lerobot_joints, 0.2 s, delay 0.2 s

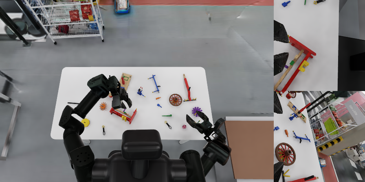R joints 18 -1 -45 -125 -14 49 69, 362 -335 163, 81 54 -24, 39 -80 -46, 94. L joints -54 33 -54 -82 -4 -44 -99, 389 82 155, -28 -30 -91, -15 95 -26, 22. Camera 29 1 1346, 37 1 -93, 1 -100 -1
{"right_j1.pos": 18.3, "right_j2.pos": -1.0, "right_j3.pos": -45.0, "right_j4.pos": -125.3, "right_j5.pos": -14.4, "right_j6.pos": 49.3, "right_j7.pos": 69.0, "right_grip.pos": 100, "left_j1.pos": -53.9, "left_j2.pos": 32.9, "left_j3.pos": -54.0, "left_j4.pos": -82.1, "left_j5.pos": -4.3, "left_j6.pos": -44.5, "left_j7.pos": -99.4, "left_grip.pos": 24}

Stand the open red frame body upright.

{"right_j1.pos": 18.3, "right_j2.pos": -1.0, "right_j3.pos": -45.0, "right_j4.pos": -125.3, "right_j5.pos": -14.4, "right_j6.pos": 49.3, "right_j7.pos": 69.0, "right_grip.pos": 100, "left_j1.pos": -66.0, "left_j2.pos": 21.6, "left_j3.pos": -68.6, "left_j4.pos": -68.6, "left_j5.pos": -1.8, "left_j6.pos": -55.7, "left_j7.pos": -103.5, "left_grip.pos": 23}
